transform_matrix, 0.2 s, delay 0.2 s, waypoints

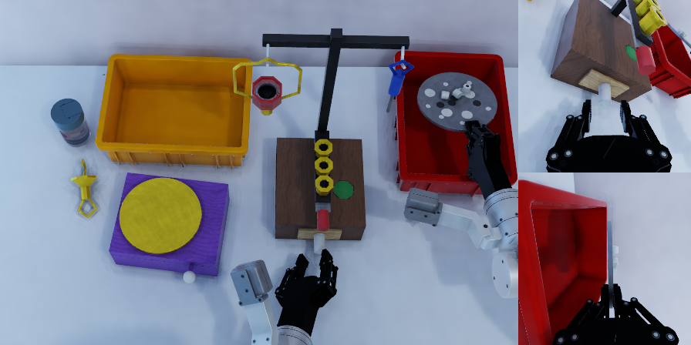R 651 -218 108, 97 13 -21, 21 3 98, 5. L 450 22 46, 90 -24 -35, 0 -82 57, 35. Camera 97 94 1056, 44 1 -90, 3 -100 0
right matrix: -0.133 0.212 0.968 0.651 0.991 0.026 0.130 -0.218 0.002 0.977 -0.213 0.108; gripper: 0.005
left matrix: 0.427 0.003 0.904 0.450 0.521 -0.818 -0.243 0.022 0.740 0.575 -0.350 0.046; gripper: 0.035

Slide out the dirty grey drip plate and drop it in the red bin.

right matrix: -0.083 0.414 0.907 0.665 0.997 0.031 0.077 -0.217 0.004 0.910 -0.415 0.095; gripper: 0.000
left matrix: 0.423 -0.001 0.906 0.450 0.518 -0.820 -0.243 0.022 0.743 0.572 -0.347 0.046; gripper: 0.036
